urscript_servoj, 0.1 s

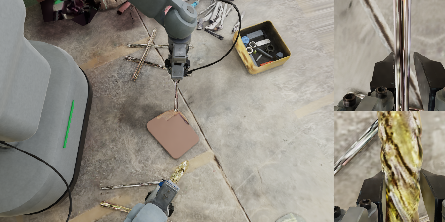R joints -19 38 -62 91 45 -40 -9, 357 -206 84, 10 18 -98, 86 -51 -1, 27. L joints 41 -44 22 -82 16 23 59, 377 239 78, 1 -21 -98, -100 -4 0, 16. Camera 366 -182 979, -2 31 -95, 100 7 0
servoj([-0.3303, 0.6601, -1.0807, 1.5941, 0.7917, -0.7026, -0.1596]) # right
rq_move(188) # right
servoj([0.7089, -0.7640, 0.3917, -1.4316, 0.2800, 0.4017, 1.0214]) # left
rq_move(215) # left

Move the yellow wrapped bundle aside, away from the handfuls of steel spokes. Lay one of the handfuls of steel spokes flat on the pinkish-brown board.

servoj([-0.2662, 0.7150, -1.1268, 1.4979, 0.8101, -0.6760, -0.1989]) # right
rq_move(255) # right
servoj([0.6767, -0.8342, 0.4185, -1.4110, 0.3093, 0.4494, 1.0294]) # left
rq_move(255) # left
